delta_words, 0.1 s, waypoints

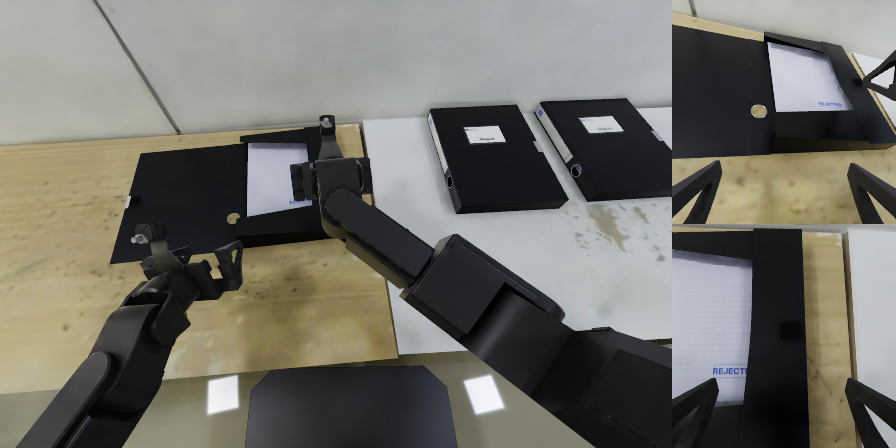R -17 479 385, -8 78 62, 99 1 12, 99. L -219 466 221, 14 49 86, 97 -25 -2, 99. Base. Camera 575, -1 86 50, 100 1 0

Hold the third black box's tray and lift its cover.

R left 7 down 7 near 8 tipnear 1 open 1 L left 4 down 1 near 3 tipnear 1 open 1 B500500500
